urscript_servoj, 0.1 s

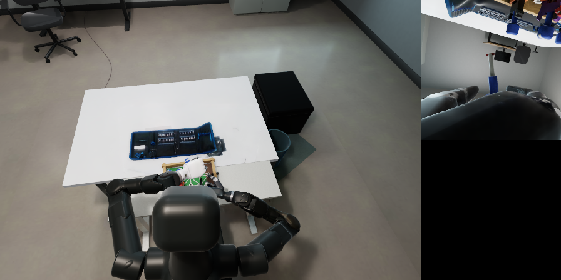R joints -31 -44 42 -31 -135 -15 -13, 391 -55 213, 92 34 -21, -38 90 -22, 33, tips -33 86 168, -36 140 179, -33 94 115, -52 94 112, -70 99 108. L joints -68 33 -57 -28 58 0 -44, 432 -21 249, 60 -11 -80, 14 -96 23, 29, tips 3 89 164, 5 142 177, 14 99 111, 32 102 111, 50 107 111. Camera -87 -48 1237, 57 -3 -82, -3 -100 2
servoj([-0.5409, -0.7621, 0.7387, -0.5439, -2.3604, -0.2661, -0.2333]) # right
rq_move(158) # right
set_thumb([-0.033, 0.086, 0.168]) # right
set_index([-0.036, 0.140, 0.179]) # right
set_middle([-0.033, 0.094, 0.115]) # right
set_ring([-0.052, 0.094, 0.112]) # right
set_little([-0.070, 0.099, 0.108]) # right
servoj([-1.1947, 0.5847, -0.9997, -0.4815, 1.0176, -0.0014, -0.7707]) # left
rq_move(168) # left
set_thumb([0.003, 0.089, 0.164]) # left
set_index([0.005, 0.142, 0.177]) # left
set_middle([0.014, 0.099, 0.111]) # left
set_ring([0.032, 0.102, 0.111]) # left
set_little([0.050, 0.107, 0.111]) # left

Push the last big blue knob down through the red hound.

servoj([-0.6581, -0.7356, 0.7828, -0.4813, -2.3907, -0.2829, -0.2562]) # right
rq_move(141) # right
rq_move(193) # left
set_thumb([0.003, 0.088, 0.164]) # left
set_little([0.050, 0.107, 0.110]) # left
